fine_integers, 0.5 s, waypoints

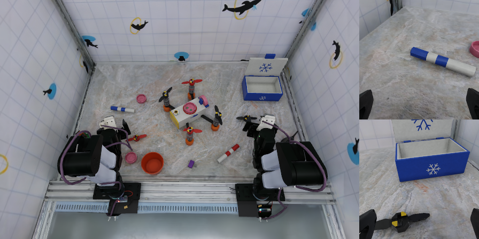R 311 -333 93, 95 -19 -24, -20 -98 -3, 92. L 302 354 65, 91 25 -33, 28 -96 4, 92. Camera -172 14 950, 49 2 -87, 1 -100 -2
31138,-33348,9255,23815,-2743,18686,9240,30235,35435,6490,-24345,-3884,-17307,9240

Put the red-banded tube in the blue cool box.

30276,-32335,8204,24794,-3868,17349,9240,30583,31232,7149,-25625,-1328,-16937,9240
